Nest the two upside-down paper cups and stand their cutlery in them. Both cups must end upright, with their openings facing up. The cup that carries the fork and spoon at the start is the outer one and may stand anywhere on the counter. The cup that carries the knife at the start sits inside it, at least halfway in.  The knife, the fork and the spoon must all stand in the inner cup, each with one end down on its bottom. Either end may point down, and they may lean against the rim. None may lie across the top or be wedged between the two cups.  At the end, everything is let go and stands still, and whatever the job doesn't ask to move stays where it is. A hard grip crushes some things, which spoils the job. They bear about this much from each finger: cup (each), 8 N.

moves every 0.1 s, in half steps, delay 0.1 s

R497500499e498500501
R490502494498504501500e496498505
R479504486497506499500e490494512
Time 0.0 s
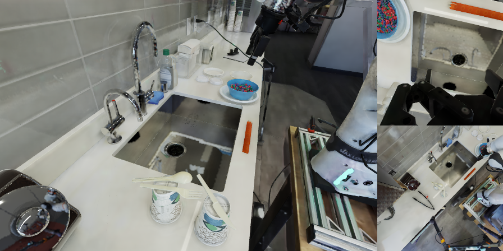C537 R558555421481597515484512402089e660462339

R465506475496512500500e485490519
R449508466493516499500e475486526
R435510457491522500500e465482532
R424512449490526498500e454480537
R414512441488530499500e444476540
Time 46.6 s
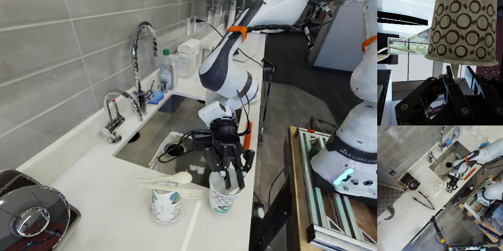C537 R531592310503522402600507504029e597483403

hold
hold
hold
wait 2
R498488528
R499474555504500498500
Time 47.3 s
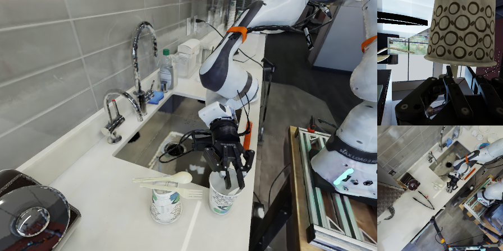C537 R531592311502521402600507504029e598483404

R499468564
R493468557513502486500e539454471
R491474545525504474500e528434441
R481478523534506465500
R472486512541508461500
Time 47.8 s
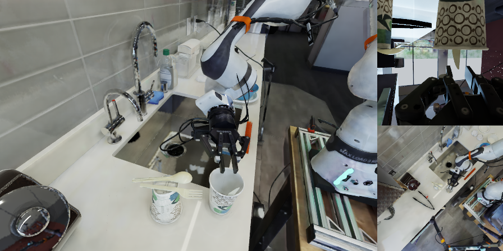C537 R527587320500527404600497499029e602479401

R461492502545510461500
R452496498548514462500
R440498493546518463500
R433496492546520463500
R427494490545524466500
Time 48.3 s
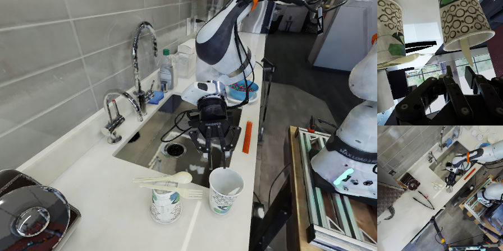C537 R519587320503550413596474488029e600470387

R425494494544526466500
R425494498543528469500
R428496503543528469500
R427494506542530472500
R427494506542530472500
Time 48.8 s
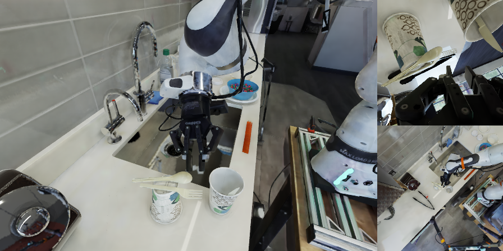C537 R505586317502570428584460464029e596466375

R427492506541532475500
R427490506541534475500
R426490504540536477500
R426488504539538480500
R425490503538538483500
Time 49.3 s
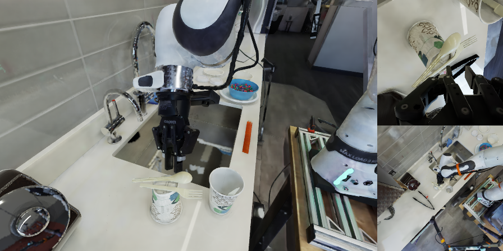C537 R492586318502585448567460437029e590467368

R425490503538538483500
R424492501537540485500
R427494497536540486500
R446496496524528490500
R453498495521526489500
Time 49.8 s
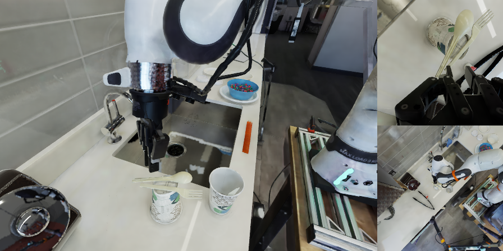C537 R480585318499595470546474415029e584469362

R458498501520526490500
R459498503521526489500
R470496499516518492500
R476496497514516493500
R479494499514516493500
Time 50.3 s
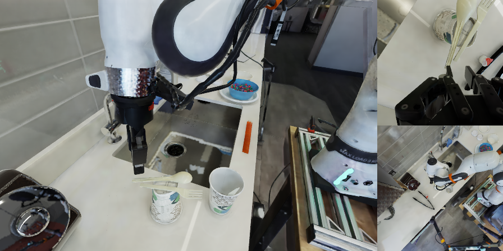C537 R474586317499598481532482407029e580471359

R478494500517518494500
R478494500519520493500
R483494497515514494500
R483494497520520494500
R485494501527528495500
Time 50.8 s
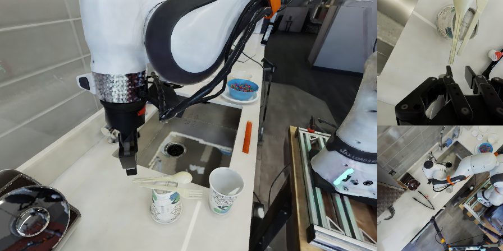C537 R471586317499600490521491403029e577473356

R487494502522524495500
R492492497515514494500
R495492498507506496500
R496490505504504495500
R496492506
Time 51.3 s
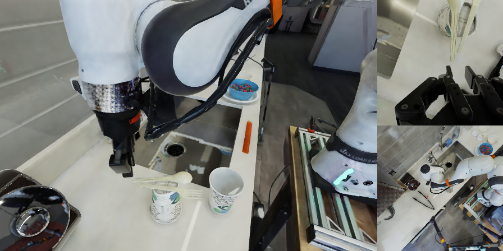C537 R470587317499600499511499401029e575474352

R497492504
R497492499
R498496496
R500498496
hold
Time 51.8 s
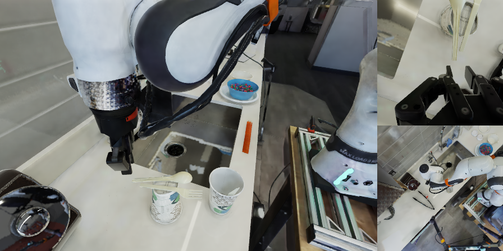C537 R469585318500600500510500401029e575475352

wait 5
R504526498
R504554495500502500500
R504572495
R501578497
R499568498
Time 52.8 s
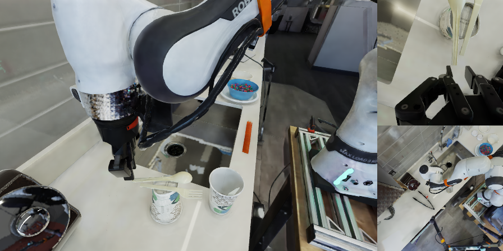C537 R470593317503600500509500400029e572477352

R498554501
R496528502501500506500
R496508502501500506500
R497498504501500506471
R499496503502500508471
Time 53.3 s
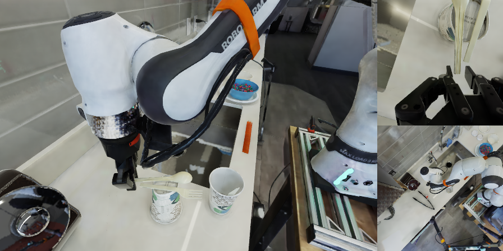C537 R470600317503600500509499400026e569480352

R499496503501500506474
R499496503501498506484
R499496503503498505490
R499496503503498505490
R502496504503498505490
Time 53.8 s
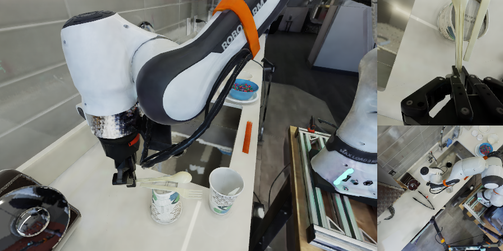C537 R469599317502600500509499400010e569480352

R504498503
R506498504
R506500504
R506500504
R504488503
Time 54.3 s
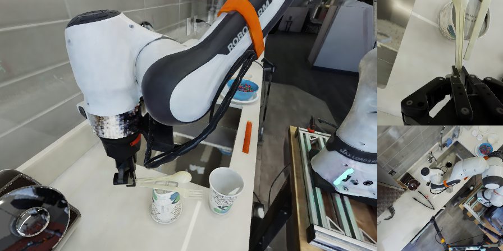C537 R470599317500600501509500400010e570479352

R501476502
R498456501
R500442500
R504452498
R508468498
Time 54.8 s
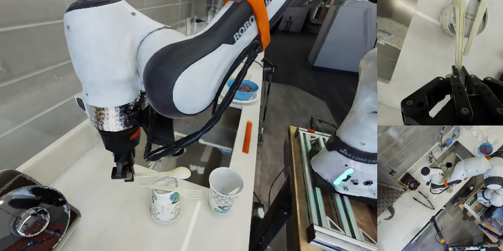C537 R468593318498600502509502400010e572477352

R510484493496502493490
R512496492496500493490
R511500490494500492490
R511498490494500492490
R508498489495500494490
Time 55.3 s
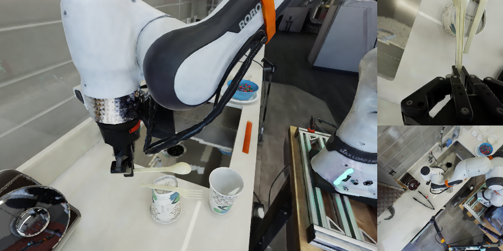C537 R469591318499600502509502400010e574476351

R504496494
R498496496
R496496500
R494498501
R494498501
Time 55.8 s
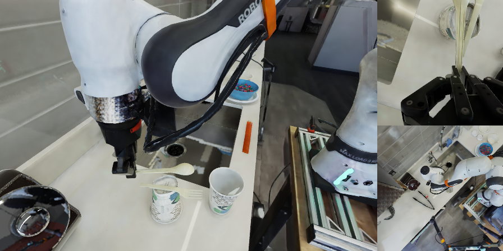C537 R470591317501600500509500400010e574476352

R495500498
R496502497
R498504496
R499504498
R497504499
R497504499
R497504499
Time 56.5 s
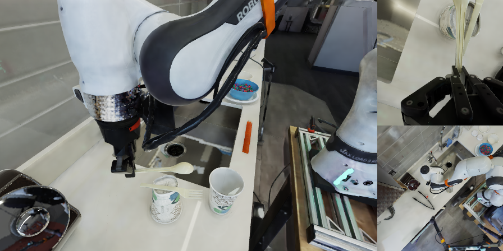C537 R470591317501600500509500400010e574476352

hold
hold
hold
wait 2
R516490496490490503490
R530480493479478506490
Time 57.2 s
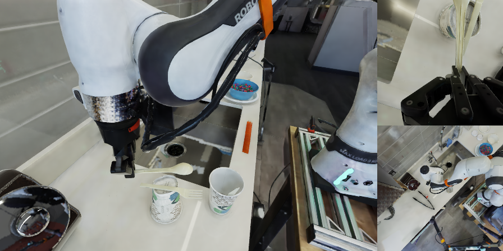C537 R470591317501600499510499401010e574475353

R550468492469470509490
R568460501466466513490
R584456506466464517490
R594454508470464520490
R600458507472466524490
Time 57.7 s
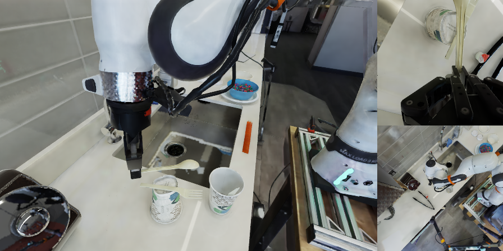C537 R477584312499596473532475409010e582470357

R604462510474468524490
R603466512476468528490
R601470518479470529490
R601474522482472530490
R604474523482472530490
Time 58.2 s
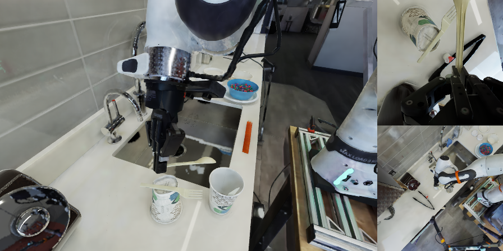C537 R491575308493585448556460427010e598461354

R606472522482474530490
R604468523482474531490
R602464524482476531490
R600462525482478534490
R593464524480480535490
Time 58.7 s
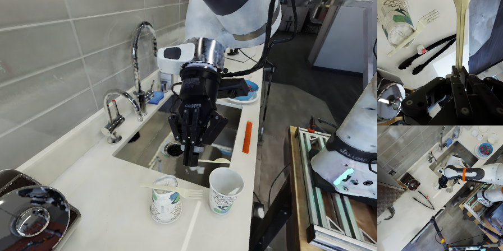C537 R506566306491570429576460450010e612457343

R586468523480482535490
R574480523478484536490
R565490518478486536490e544498489
R551504516476488537490e519496511
R543514514474488538490
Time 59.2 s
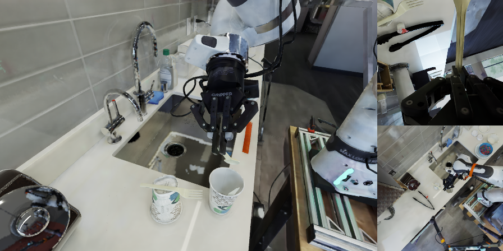C537 R517559306487553416591473468010e620456339

R531548513478490532490
R522580513482494523490
R515576512488498513490
R509590513494502505490
R502598517
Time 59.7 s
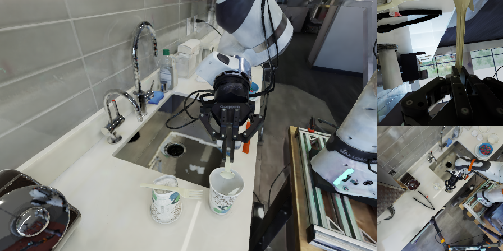C537 R521566306485540410596484478010e614456346

R499600516504506498490
R500592513503506496490
R499582512503504496490
R498572510505504497490
R498564510505504497490
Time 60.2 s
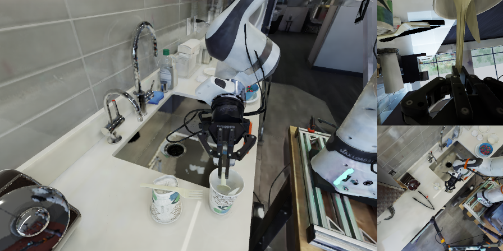C537 R520579307484538409596485477010e604459355

R500556509505504497490
R503550510507504496490
R503546510507504496490
R505544509507504496490
R505544511508504498490
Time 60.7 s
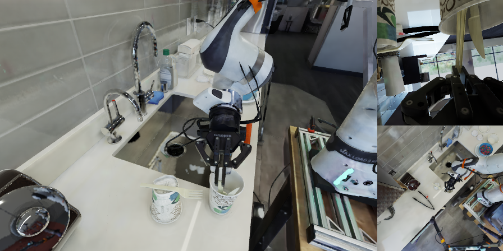C537 R520584306484538409596484477010e598461360

R505540511508504498490
R508534512507504496516
R511528512507504496516
R511524512507502496516
R510524515508502498507
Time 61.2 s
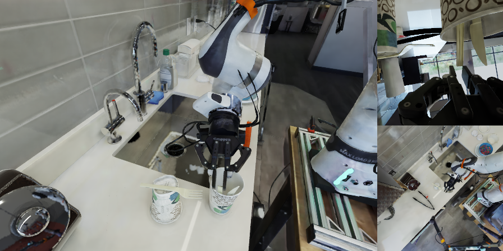C537 R520586306484538409596484477026e596462362

R510524515508504498500
R510524515507504496500
R512524514507504496500
R513520512507502496500
R514516509505502497500
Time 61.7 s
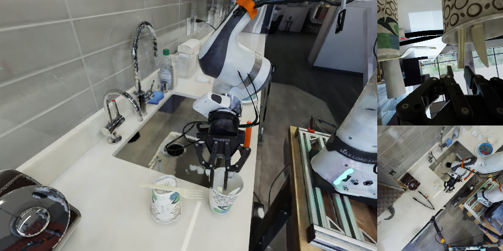C537 R520588307483540410596485476026e596462362

R510510506
R508504503
hold
hold
hold
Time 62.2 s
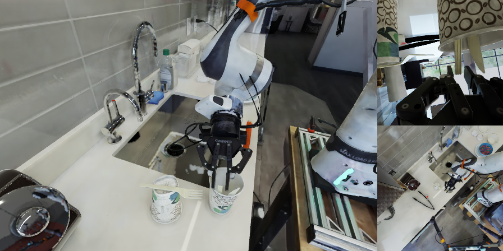C537 R521589308483541410596484475026e596462362

R500496500
R498496501
R498496501
hold
hold
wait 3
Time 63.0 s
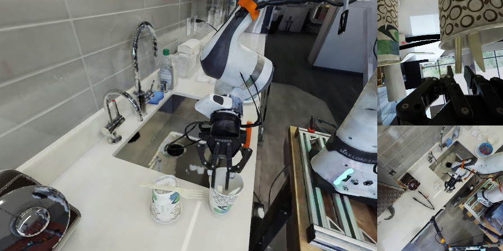C537 R521589308483541410596485475026e597462361

hold
R506480529499500498518
R511460557499500498518
R501460567489502488516
R492468567481502476506
R474496545472502467500
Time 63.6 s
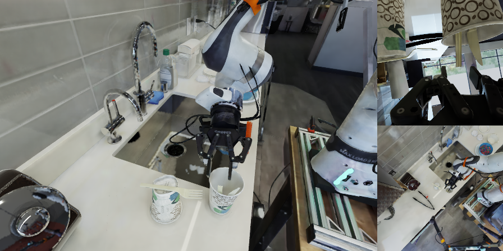C537 R521585316482540410594481473045e597462363

R454522524467502461500
R446536508460500457500
R443542502457498455500
R448540504457496455500
R455536509457496455500
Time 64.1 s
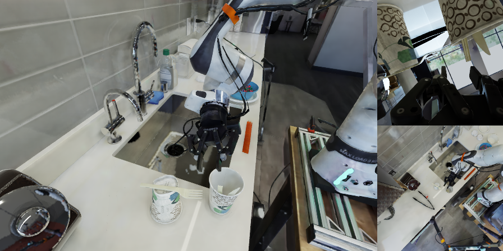C537 R514588318487528405586455475045e589470374

R463536510459494456500
R471536510463492458500
R479530506470492468500
R482528505476492474500
R488524504480490479500
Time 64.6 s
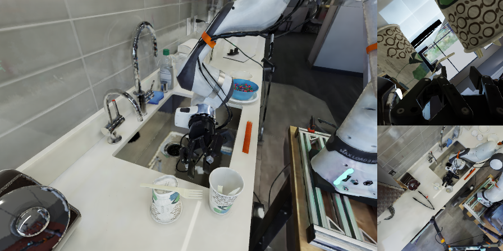C537 R509594319490512401573434485045e578483385

R491520505483490480500
R491520505484490481500
R492522506484490481500
R494520505485490483500
R498516505485494440500
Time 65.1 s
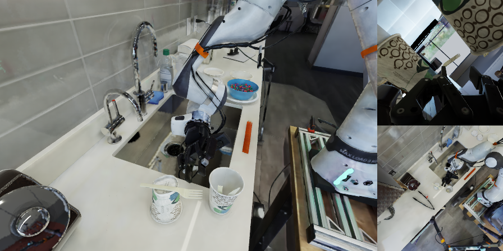C537 R508596319493506400566426491045e574489388

R500512504486496397500
R500508504487496370500
R499504503489496395500
R496500502490498388500
R496500502490498420500
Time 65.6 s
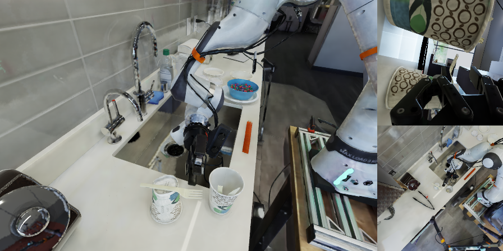C537 R508598320495505400509401495045e572492387

R497498504491500448500
R496496505493500474500
R496496505493500486500
R497496504493498490500
R497496504494498492500
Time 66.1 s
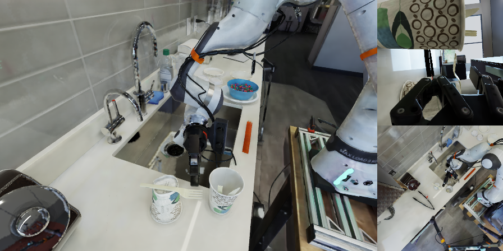C537 R508598320496504400488401496045e571492387

R497498504495498494500
R496502502
R498504501
R500506500
R502504499
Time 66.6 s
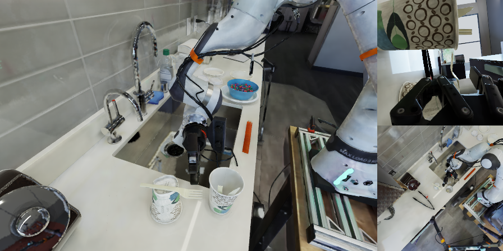C537 R507598320496502400485401499045e570493387

hold
hold
hold
hold
hold
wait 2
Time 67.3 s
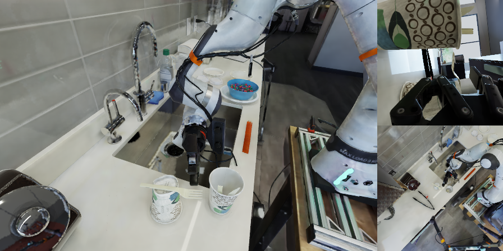C537 R507598320496502400485401499045e570494387

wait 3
R501496470
R501496441
R501496432
R498500422
R496504426503506501500
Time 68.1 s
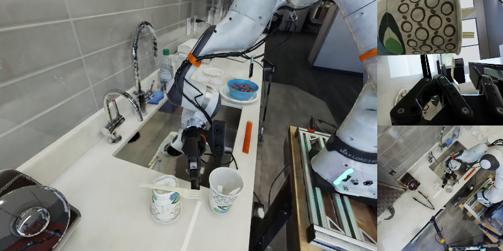C537 R508597312500500400485401500045e569494385

R494506445503508501500
R493508470504510503500
R494508492504510503500
R494508501504510503460
R495506503504510503460
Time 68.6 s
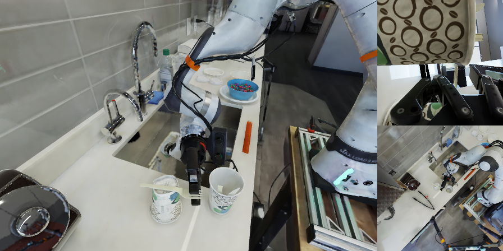C537 R508597306501501400485401499042e567494382

R494506501504510503460
R496506500504510503469
R496506500504510503479
R496506500503510501489
R498502501503508501500
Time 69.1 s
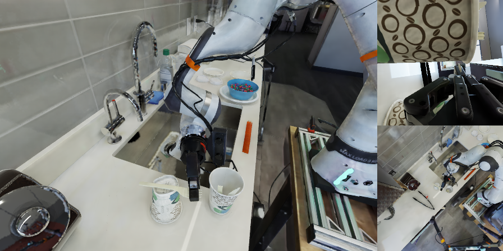C537 R507598306499502400485401499002e567493382

hold
hold
R499496498
hold
hold
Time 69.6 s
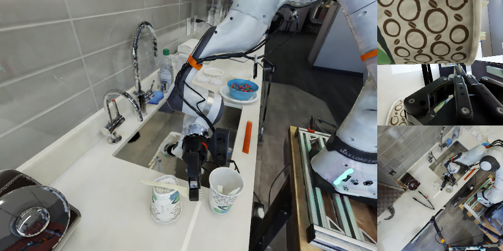C537 R507598306496503400486401498002e568492382

hold
R500490500
R500478500
R500458500
R500442500
R503450501
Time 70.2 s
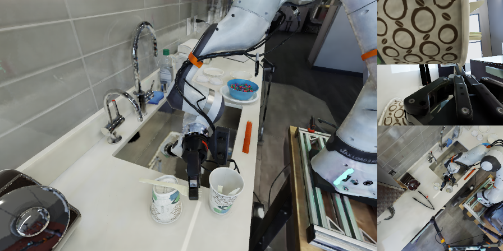C537 R507595306496503400487401498002e569490382

R504464503
R505476502
R505486502495498496499
R503490501495498494499
R503490501495498494499
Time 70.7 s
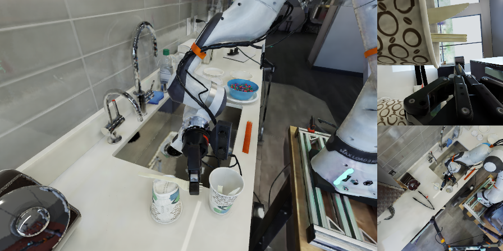C537 R507591306496504400488401496002e572486380

R501492502495498496499
R499494503
hold
hold
hold
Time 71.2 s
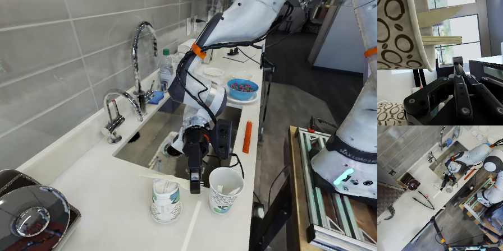C537 R507590306496502400486401498002e572486381

hold
R498502501
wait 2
R500504500
R500504500
R502504499
R502504499
R502504499
R502504499
hold
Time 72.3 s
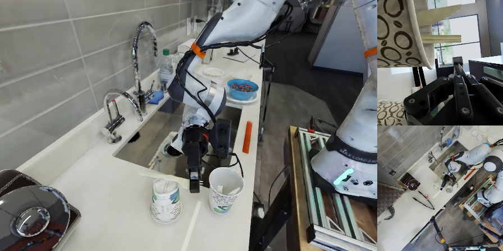C537 R507590306497502400486401498002e572486381

hold
hold
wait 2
R499478512498502483499
R499456521496502466499
R509432531495504455499
